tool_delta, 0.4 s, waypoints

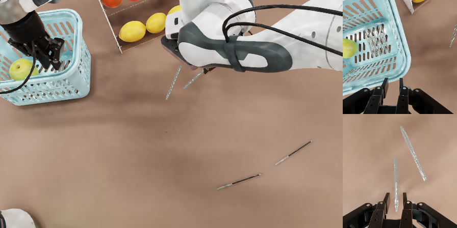R -5 821 517, 0 100 0, -69 0 72, 28. L -377 622 428, -2 100 -8, 97 0 -23, 28. Camera 851, -11 91 40, 99 12 0

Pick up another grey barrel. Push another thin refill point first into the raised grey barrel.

R500500500500500500501 L440660555501504544499
